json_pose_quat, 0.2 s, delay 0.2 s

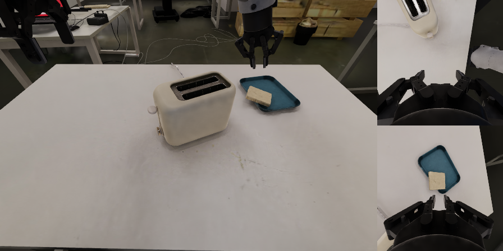R 557 -203 179, -2 -31 -95, -37 -88 30, 25. L 327 255 310, -3 2 -100, -100 -2 3, 85. Camera 22 14 429, 70 2 -71, 2 -100 -1
{"right": {"position": [0.557, -0.203, 0.179], "rotation": [0.157, 0.970, -0.186, 0.018], "gripper": 0.025}, "left": {"position": [0.327, 0.255, 0.310], "rotation": [0.002, 0.712, -0.702, -0.017], "gripper": 0.085}}

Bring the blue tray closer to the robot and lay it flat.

{"right": {"position": [0.596, -0.193, 0.151], "rotation": [0.180, 0.978, -0.099, 0.018]}}
